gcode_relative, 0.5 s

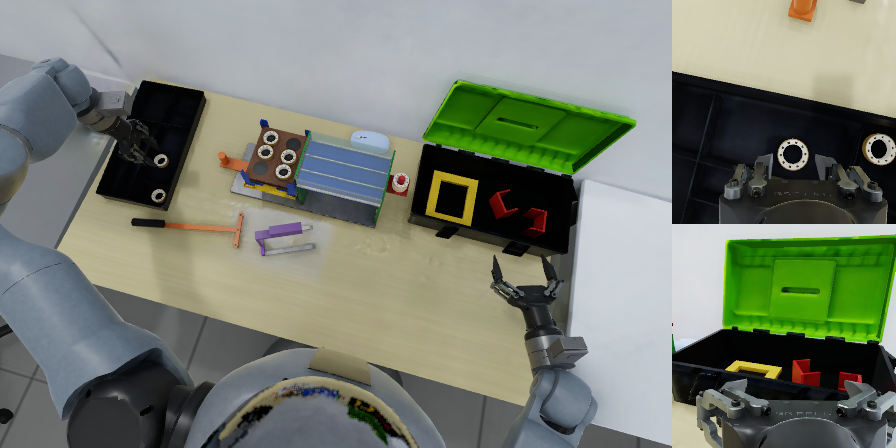R 419 -331 117, 93 27 -26, 28 -96 0, 103. L 471 594 33, 5 -17 -98, -97 -25 0, 47. Camera 124 8 948, 30 8 -95, 25 -97 0

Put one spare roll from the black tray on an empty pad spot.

T2 G91 G1 X0.3 Y-1.9 Z-12.1
